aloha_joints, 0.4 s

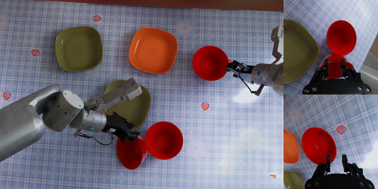R joints 27 29 -33 -58 98 47 -31, 496 -245 83, 30 31 -90, -38 -83 -41, 25. L joints -37 43 79 -92 -62 41 -14, 303 42 118, -2 -59 -81, -75 -53 41, 25. Camera 165 7 1178, 22 1 -98, 5 -100 0
[-0.645, 0.746, 1.376, -1.608, -1.079, 0.717, -0.252, 0.36, 0.465, 0.512, -0.570, -1.010, 1.705, 0.824, -0.540, 0.36]

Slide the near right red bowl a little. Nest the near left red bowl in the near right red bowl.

[-0.736, 0.782, 1.529, -1.435, -0.717, 0.254, -0.667, 0.36, 0.465, 0.512, -0.570, -1.010, 1.705, 0.824, -0.540, 0.37]
